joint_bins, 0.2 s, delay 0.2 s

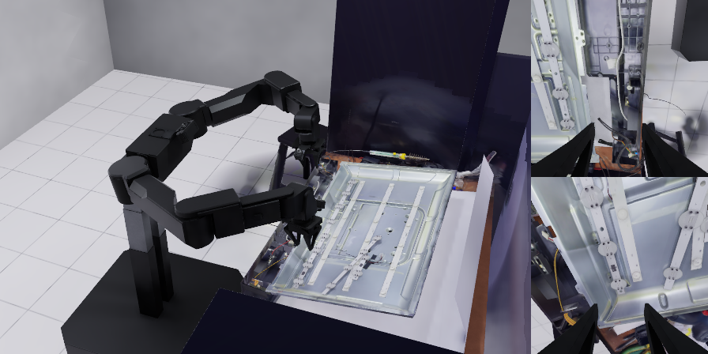R joints -101 33 96 -69 -90 34 88, 664 -195 163, 14 -5 -99, 93 -33 15, 44. L joints 101 -46 -93 90 90 -50 -88, 566 224 162, 15 -1 -99, -99 7 -15, 46. Torso joints 160. Base. Camera 982 -1443 1279, -27 78 -56, 94 33 0

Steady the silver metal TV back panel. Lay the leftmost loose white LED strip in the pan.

128 128 128 128 128 128 128 114 128 128 128 128 128 128 128 119 128 136 128 128
